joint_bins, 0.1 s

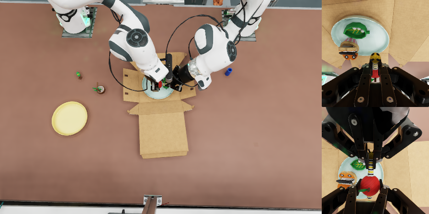R joints 18 37 34 -101 -20 139 -32, 446 4 109, 0 17 -98, 100 1 0, 48. L joints -22 23 -20 -122 -63 156 -74, 447 57 120, -1 -60 -80, 100 -1 0, 13. Camera 838 29 927, -32 -1 -95, -2 100 0

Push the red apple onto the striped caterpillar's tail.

128 128 128 128 128 128 128 105 128 128 128 128 128 128 128 0
